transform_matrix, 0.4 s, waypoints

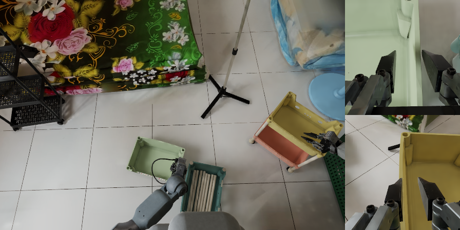R 469 -559 438, 59 56 -58, 74 -66 13, 21. L 430 37 102, 58 -6 -81, -27 -95 -13, 33. Camera 79 52 1532, 42 1 -91, -1 -100 -2
right matrix: 0.312 0.741 0.595 0.469 0.504 -0.659 0.558 -0.559 0.805 0.126 -0.579 0.438; gripper: 0.021
left matrix: 0.767 -0.270 0.582 0.430 -0.292 -0.955 -0.059 0.037 0.572 -0.125 -0.811 0.102; gripper: 0.033

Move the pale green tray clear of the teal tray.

right matrix: 0.312 0.741 0.595 0.469 0.505 -0.659 0.557 -0.558 0.805 0.126 -0.580 0.438; gripper: 0.022
left matrix: 0.768 -0.273 0.580 0.435 -0.296 -0.954 -0.057 0.036 0.569 -0.128 -0.813 0.070; gripper: 0.032
